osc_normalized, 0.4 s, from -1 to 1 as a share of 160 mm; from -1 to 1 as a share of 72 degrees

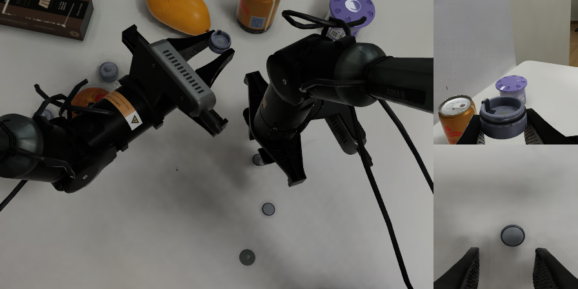R 280 -148 45, 1 1 -100, -94 -33 -1, 34. L 347 -63 191, 68 -73 -7, -73 -68 -6, 26. Camera 3 -6 708, 39 -10 -92, -1 -99 10

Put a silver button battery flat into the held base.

[-0.002, -0.009, 0.005, 0.000, 0.000, 0.000, 0.32, 0.002, 0.002, 0.001, 0.000, 0.000, 0.000, 0.92]
